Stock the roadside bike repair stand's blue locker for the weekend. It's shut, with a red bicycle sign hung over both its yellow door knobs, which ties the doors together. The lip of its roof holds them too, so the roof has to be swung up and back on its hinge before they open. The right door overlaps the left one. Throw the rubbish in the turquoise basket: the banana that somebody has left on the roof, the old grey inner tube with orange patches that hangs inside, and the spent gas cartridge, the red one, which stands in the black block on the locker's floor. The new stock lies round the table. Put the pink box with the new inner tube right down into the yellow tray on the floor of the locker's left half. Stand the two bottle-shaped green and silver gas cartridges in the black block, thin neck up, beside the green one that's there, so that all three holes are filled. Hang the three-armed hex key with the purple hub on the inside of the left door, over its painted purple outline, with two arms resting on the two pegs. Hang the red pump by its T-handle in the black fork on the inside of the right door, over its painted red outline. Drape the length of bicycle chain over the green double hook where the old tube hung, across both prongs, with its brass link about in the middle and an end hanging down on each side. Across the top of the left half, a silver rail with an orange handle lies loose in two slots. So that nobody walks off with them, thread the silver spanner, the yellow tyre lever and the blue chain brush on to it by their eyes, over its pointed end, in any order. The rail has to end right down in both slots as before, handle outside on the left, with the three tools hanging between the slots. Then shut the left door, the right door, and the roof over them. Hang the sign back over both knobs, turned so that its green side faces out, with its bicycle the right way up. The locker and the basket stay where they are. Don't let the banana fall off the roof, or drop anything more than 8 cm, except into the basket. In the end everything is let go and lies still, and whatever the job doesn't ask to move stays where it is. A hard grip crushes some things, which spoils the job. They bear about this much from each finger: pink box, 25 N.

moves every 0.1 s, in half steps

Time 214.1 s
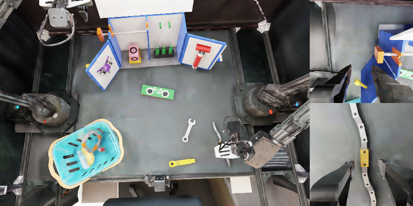C575 R576700253495597525598500518034 L433633359500600500600500510033

R495516507
R494514505
R495508507
R497502505
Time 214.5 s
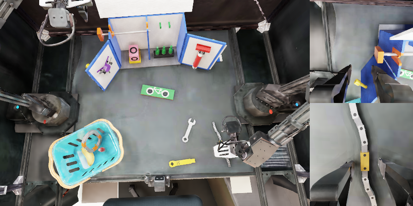C575 R576702253495597525598500518034 L433633359500600500600500510033

R494500505
R495500504
R495500504
R494498502
R495498504
hold
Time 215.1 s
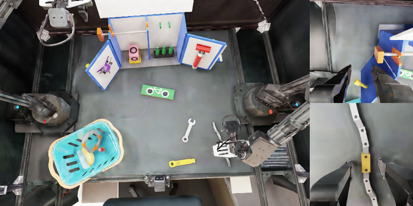C575 R576702254495597525599500517034 L433633359500600500600500510033

hold
hold
R500500500500500500466
R500500500500500500466
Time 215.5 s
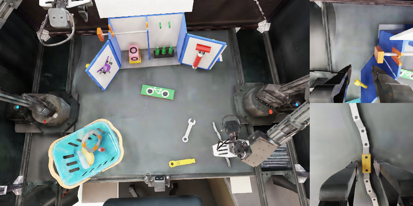C575 R576702254495597525599501516016 L433633359500600500600500510033

R500498500500500500480
R500498500500500500489
R500500500500500500489
R500500500500500500489
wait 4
R500476497
R499452498
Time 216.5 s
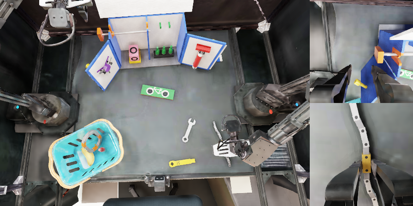C575 R576702254496597526599500516012 L433633359500600500600500510033

R498436494
R494432490
R484426503508490494490
R473422517518482485490
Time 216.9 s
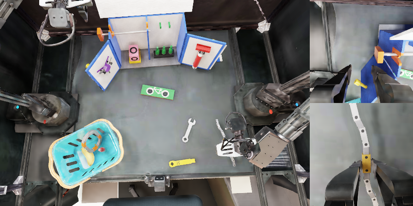C575 R576691256497596528598498518012 L433633359500600500600500510033

R460426536526478481490
R452432548526478481490
R447444552526478481490
R447452555526478481490
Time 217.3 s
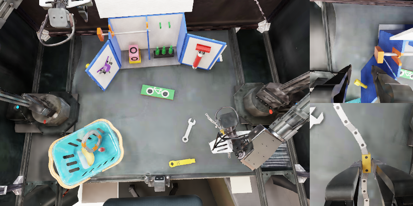C575 R569678265505589545592479532012 L433633359500600500600500510033

R459466535518486487490
R458468537518486487490
R452464543521480485490
R458470537517486489490
